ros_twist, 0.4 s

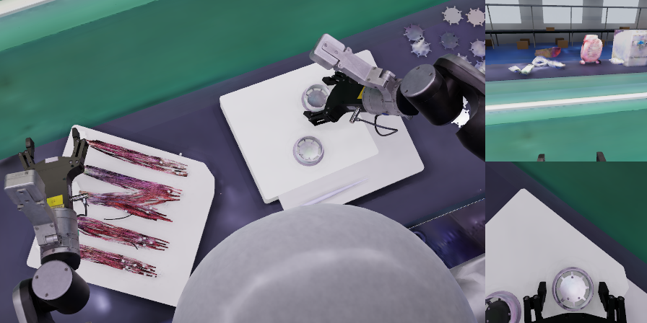R 399 -245 63, 47 39 -79, 63 -78 0, 69. L 468 224 150, 95 -16 -25, -16 -99 1, 69. Camera 103 31 1065, 23 -9 -97, -37 -93 0

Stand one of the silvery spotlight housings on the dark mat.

right_twist: {linear: {x: 0.001, y: 0.000, z: 0.000}, angular: {x: -0.01, y: 0.01, z: -0.01}}
right_gripper: {position: 0.031}
left_twist: {linear: {x: 0.000, y: 0.000, z: 0.000}, angular: {x: 0.00, y: 0.00, z: 0.00}}
left_gripper: {position: 0.069}
